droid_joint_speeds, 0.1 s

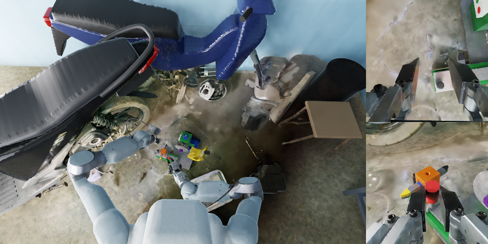R joints -22 65 -76 88 59 14 46, 449 89 182, 77 46 -44, 52 -86 1, 16. L joints -14 -49 82 -81 -98 32 -15, 582 170 208, 37 -19 -91, -48 -87 -1, 34. Camera 58 -6 1557, 44 0 -90, 2 -100 1

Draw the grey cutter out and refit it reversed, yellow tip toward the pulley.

[-0.43, 0.00, -0.16, -0.54, -0.76, 0.93, 0.02, 1.00, 0.04, -0.32, -0.07, 0.19, -0.44, 0.29, -0.37, 0.67]
